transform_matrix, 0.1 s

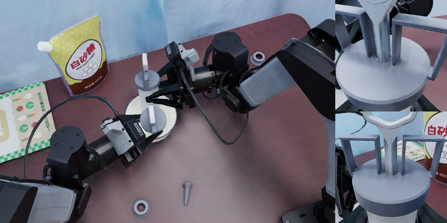R 370 -42 105, 14 99 -8, 96 -16 -25, 43. L 295 -16 98, 26 -95 -15, -95 -22 -20, 43. Camera 49 37 710, 39 -14 -91, -34 -94 0
right matrix: 0.257 0.956 0.142 0.370 0.041 -0.158 0.987 -0.042 0.965 -0.248 -0.080 0.105; gripper: 0.043
left matrix: -0.154 -0.955 0.256 0.295 -0.195 -0.224 -0.955 -0.016 0.969 -0.196 -0.152 0.098; gripper: 0.043

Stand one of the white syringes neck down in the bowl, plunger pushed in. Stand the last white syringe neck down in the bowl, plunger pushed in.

right matrix: 0.265 0.955 0.134 0.367 0.043 -0.150 0.988 -0.042 0.963 -0.256 -0.081 0.095; gripper: 0.033
left matrix: -0.137 -0.952 0.273 0.294 -0.206 -0.242 -0.948 -0.011 0.969 -0.186 -0.163 0.087; gripper: 0.032
